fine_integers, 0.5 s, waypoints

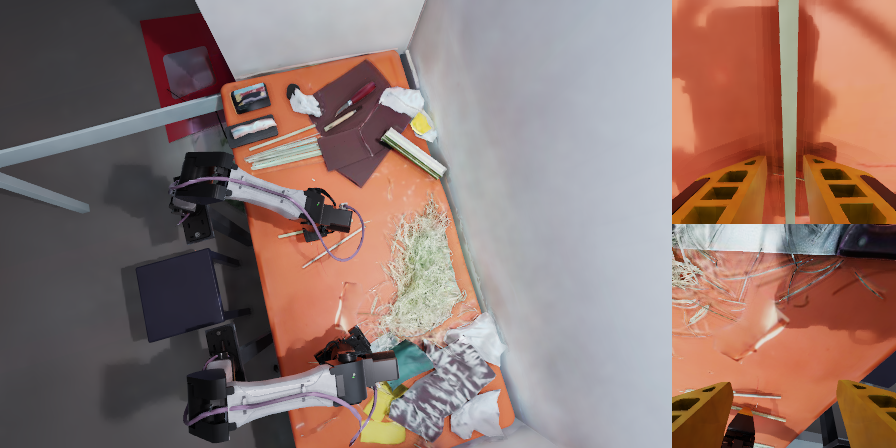R 318 -246 125, 0 20 -98, -94 -33 -6, 67. L 331 74 4, -1 1 -100, -4 -100 -1, 24. Camera 340 -128 1067, 5 18 -98, 96 -27 0
31793,-24638,12496,-24295,17129,1805,6701,33116,7444,368,-31326,553,183,2380

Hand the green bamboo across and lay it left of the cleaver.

31828,-24643,12548,-24222,17184,1804,6822,39636,11496,9226,-31272,4764,-2739,3622
